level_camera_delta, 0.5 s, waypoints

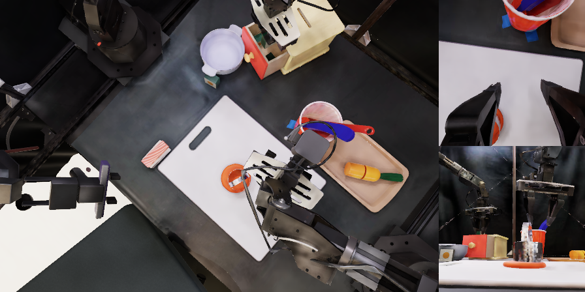R 133 590 37, 27 87 42, 85 -1 -52, 47. L 104 588 339, 15 98 8, -47 0 88, 20. Camera 705, -2 99 13, 100 2 0

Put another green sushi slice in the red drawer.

R500500500500500500501 L496523502501498503480
